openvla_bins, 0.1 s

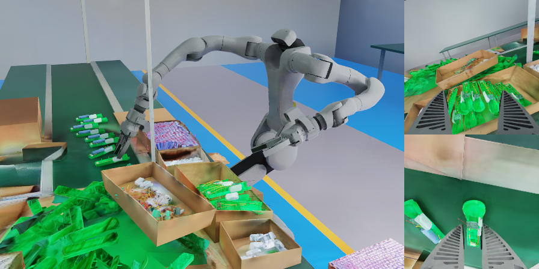R -408 93 2041, -45 87 19, 46 42 -78, 38. L 212 64 1551, -89 43 -16, -21 -6 98, 119. Camera 818, 0 -94 -34

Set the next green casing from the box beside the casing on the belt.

128 125 126 128 128 128 82 128 128 128 128 128 128 252
